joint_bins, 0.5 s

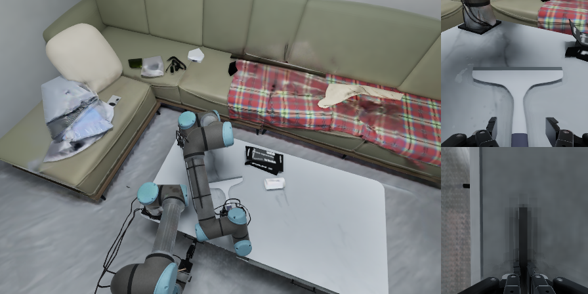R joints 20 -28 107 -81 -70 -89, 277 -366 57, 1 100 -2, 1 2 100, 11. L joints 33 -42 59 -59 -88 2, 423 -144 272, -36 64 -67, 87 49 0, 64. Camera 463 -425 1453, -16 46 -87, 94 33 0

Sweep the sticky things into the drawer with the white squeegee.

128 128 129 128 128 128 0 128 128 126 130 128 128 186
